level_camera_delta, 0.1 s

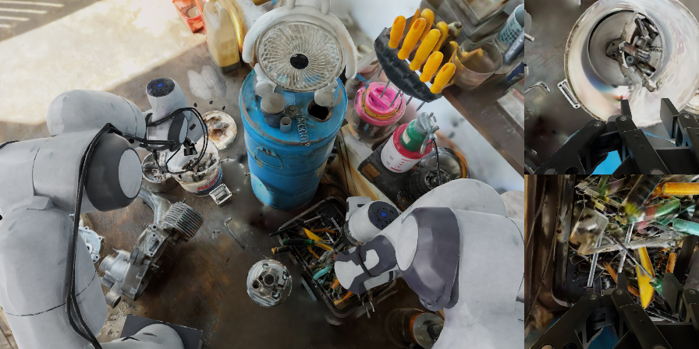R 244 1064 200, -3 100 4, -73 0 -69, 39. L -245 1015 504, 3 100 0, -14 0 99, 33. Camera 1286, -1 93 37, 100 1 0

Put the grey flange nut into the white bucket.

R500500500500500500499 L506498500500500499501
